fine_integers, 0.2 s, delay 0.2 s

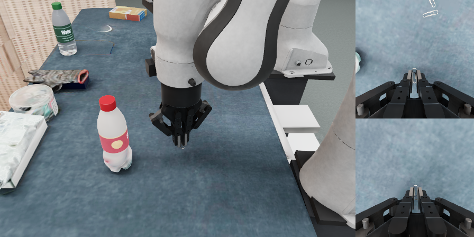R 375 -255 53, 0 0 -100, 48 -88 0, 7. L 319 185 52, 0 0 -100, -91 -42 1, 7. Camera 298 615 468, 5 -76 -64, -100 -7 0
37464,-25521,5313,-30407,-7831,-4,656,31853,18491,5244,26451,-16860,-29,654

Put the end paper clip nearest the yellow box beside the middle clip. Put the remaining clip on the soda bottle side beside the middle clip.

37414,-25546,5435,-30411,-7805,-22,47,31855,18542,5232,26456,-16875,-20,0
